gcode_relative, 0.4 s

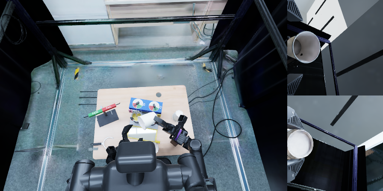R 316 -97 409, 38 74 56, 41 41 -82, 64. L 252 -6 392, 54 -53 65, -82 -51 26, 106. Camera 9 -38 1379, 42 -1 -91, -5 -100 -1

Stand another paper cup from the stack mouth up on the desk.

T1 G91 G1 X0.0 Y0.0 Z-0.5 A-0.1 B0.0 C0.1 S57.9
T2 G91 G1 X4.3 Y-4.2 Z5.7
